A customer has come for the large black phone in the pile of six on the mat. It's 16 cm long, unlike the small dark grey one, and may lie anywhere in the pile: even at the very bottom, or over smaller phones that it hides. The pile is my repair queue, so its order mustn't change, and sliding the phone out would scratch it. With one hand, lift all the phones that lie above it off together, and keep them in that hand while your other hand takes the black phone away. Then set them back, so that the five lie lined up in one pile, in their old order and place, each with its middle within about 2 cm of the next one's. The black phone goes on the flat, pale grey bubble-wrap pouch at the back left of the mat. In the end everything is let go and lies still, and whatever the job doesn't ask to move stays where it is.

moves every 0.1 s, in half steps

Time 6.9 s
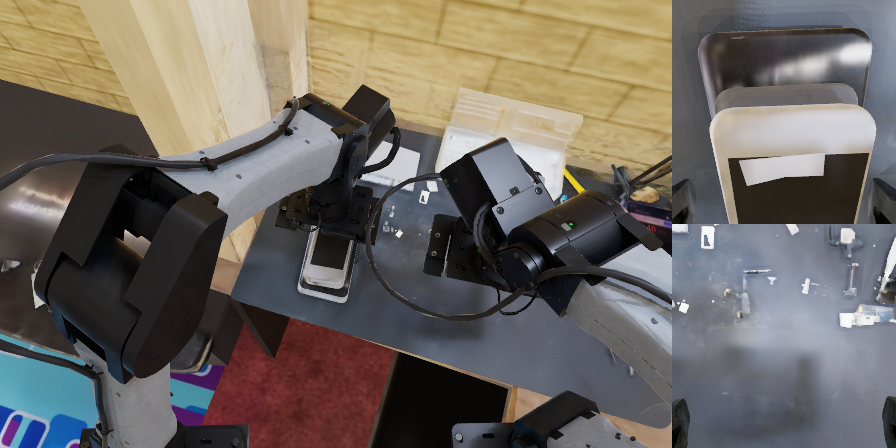C565 R545646305510594534597498478098 L499670323499600500598500478086

L496516476496502504500
L497516478496502504500
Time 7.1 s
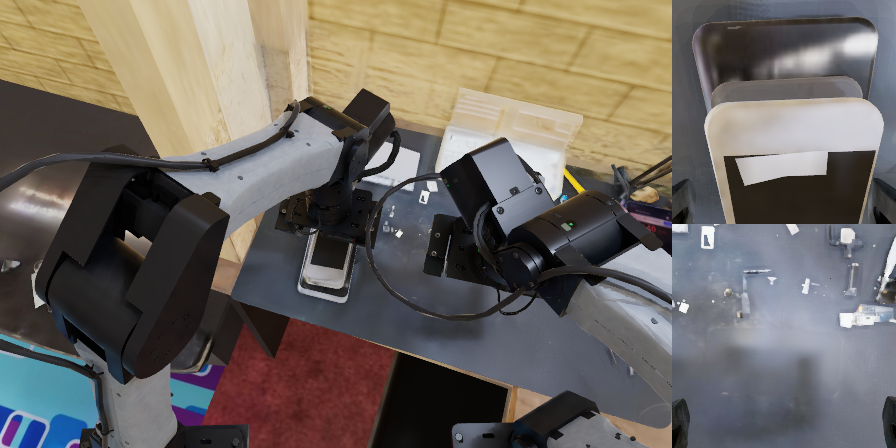C565 R545646305510594534597498478098 L499671322499600498597501478086

L499510484
L499504492
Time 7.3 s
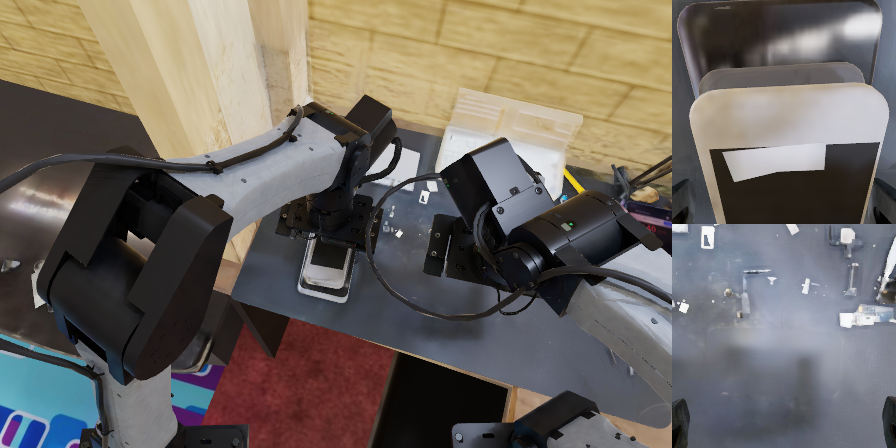C565 R545646305510594534597498478098 L499672320498600498597501477086

L500502496
hold
